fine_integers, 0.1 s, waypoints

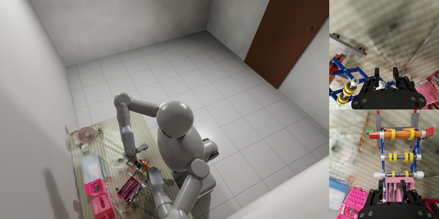R 304 -79 291, -6 -2 -100, -45 89 1, 33. L 235 101 203, 0 0 -100, 47 88 0, 27. Camera 327 463 1615, -26 -56 -79, -90 43 0
30404,-7931,29134,7195,-29972,110,3285,23541,10095,20286,-7579,-30477,-21,2658

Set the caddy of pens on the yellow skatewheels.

done
